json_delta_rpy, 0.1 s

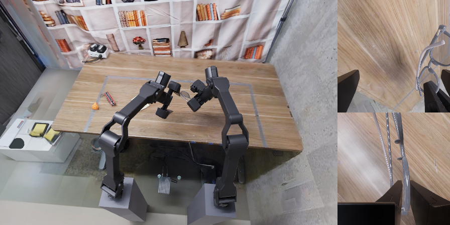R 453 -125 179, 32 31 -89, 75 -66 4, 5. L 419 -6 191, 36 -50 -78, 74 -36 57, 85. Camera -168 -2 945, 57 3 -82, 7 -100 1

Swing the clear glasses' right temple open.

{"right": {"position": {"x": 1.3, "y": 4.2, "z": 1.2}, "rotation": {"roll": -0.3, "pitch": -1.2, "yaw": 2.6}, "grip": 0.00}, "left": {"position": {"x": 4.5, "y": -3.3, "z": -5.4}, "rotation": {"roll": -0.1, "pitch": 0.0, "yaw": 0.1}, "grip": 1.00}}
